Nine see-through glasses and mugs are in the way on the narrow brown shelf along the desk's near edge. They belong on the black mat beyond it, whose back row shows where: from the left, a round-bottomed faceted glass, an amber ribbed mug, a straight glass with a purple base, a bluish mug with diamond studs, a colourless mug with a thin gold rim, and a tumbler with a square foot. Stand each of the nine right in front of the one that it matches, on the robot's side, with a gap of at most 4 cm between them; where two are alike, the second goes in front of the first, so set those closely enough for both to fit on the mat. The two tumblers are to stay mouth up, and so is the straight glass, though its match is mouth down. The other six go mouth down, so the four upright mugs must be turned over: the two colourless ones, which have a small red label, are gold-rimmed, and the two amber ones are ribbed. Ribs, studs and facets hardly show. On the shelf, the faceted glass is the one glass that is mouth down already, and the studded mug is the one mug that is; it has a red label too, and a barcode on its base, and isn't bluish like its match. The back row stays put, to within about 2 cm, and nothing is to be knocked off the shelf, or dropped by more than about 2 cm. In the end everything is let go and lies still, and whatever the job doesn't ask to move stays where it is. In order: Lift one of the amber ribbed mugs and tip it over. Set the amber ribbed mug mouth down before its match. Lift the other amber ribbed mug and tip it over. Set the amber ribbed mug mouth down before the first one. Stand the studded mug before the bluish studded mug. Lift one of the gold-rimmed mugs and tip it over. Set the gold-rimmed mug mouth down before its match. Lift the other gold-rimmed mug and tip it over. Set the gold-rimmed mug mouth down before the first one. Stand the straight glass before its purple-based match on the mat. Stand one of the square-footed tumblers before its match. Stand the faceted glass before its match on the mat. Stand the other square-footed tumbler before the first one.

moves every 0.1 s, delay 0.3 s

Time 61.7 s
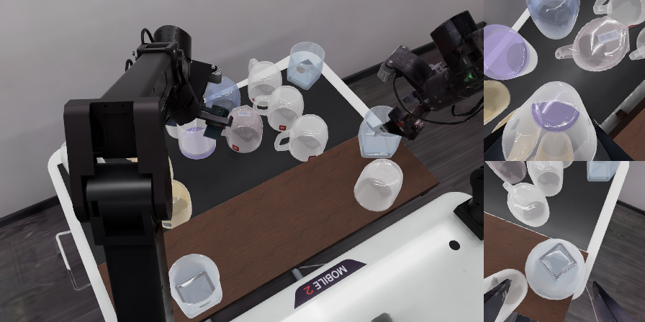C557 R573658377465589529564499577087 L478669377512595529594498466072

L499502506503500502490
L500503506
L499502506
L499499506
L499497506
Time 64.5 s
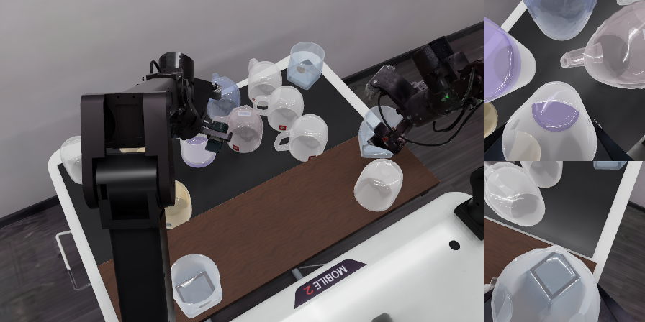C557 R571672380465589529563499578087 L477684381511594533594500467072

R500487501499501499460 L502489497499500499514
R500474501500501499460 L501476496
R494473513501498501460 L506467494
R488480523501496501490 L512468490497501499500
R489488519501496501490 L511483489496501499500
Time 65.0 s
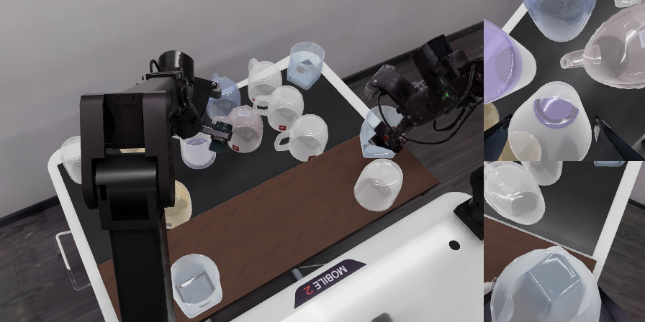C557 R571670379467590528563500577084 L478681382511593534594501467088

R487492521501494502490 L517492486497500499500
R484494527501492502490 L525496483497500499500
R481494533502490503490 L532495482498501499500
R479494535503490503490 L533496482499502499500
R479496534503490503490 L531498482
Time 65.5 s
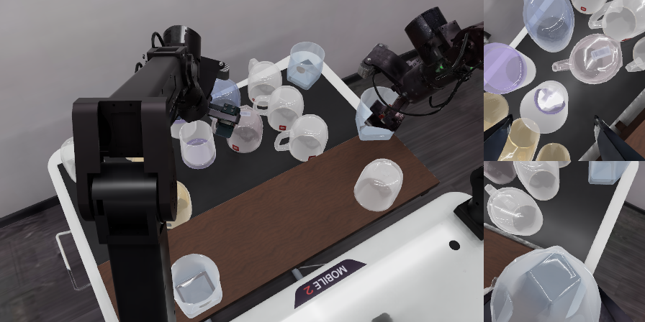C557 R568665387467591524560500580084 L483668380513593535594500465088

R480498533503490503490 L531497483499500500500
R480499533502490503490 L531498484499500500500
R480499533502490503490 L531498484499501500500
R481500531502490503490 L530499484500501500500
R482501529502491503490 L530499483
